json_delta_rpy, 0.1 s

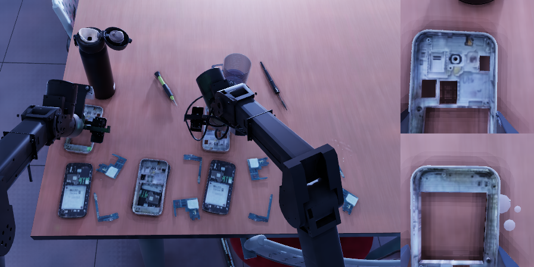R 521 -145 21, 36 -5 -93, -17 -99 -1, 68. L 537 197 19, 48 -10 -87, -22 -97 -1, 69. Camera 1 4 868, 51 -10 -86, -10 -99 6

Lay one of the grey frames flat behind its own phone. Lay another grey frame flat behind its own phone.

{"right": {"position": {"x": -0.3, "y": -0.5, "z": 0.2}, "grip": 0.37}, "left": {"grip": 0.37}}
